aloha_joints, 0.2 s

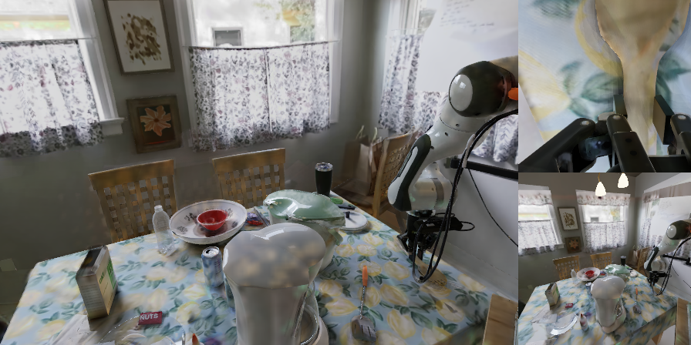R joints -44 41 -6 -118 8 154 -12, 347 -417 13, -7 6 -100, 68 74 0, 26. Camera 171 558 701, 63 -68 -37, -75 -66 -6
[-0.763, 0.709, -0.098, -2.067, 0.134, 2.692, -0.204, 0.30]

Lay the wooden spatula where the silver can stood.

[-0.760, 0.703, -0.101, -2.064, 0.136, 2.674, -0.196, 0.63]
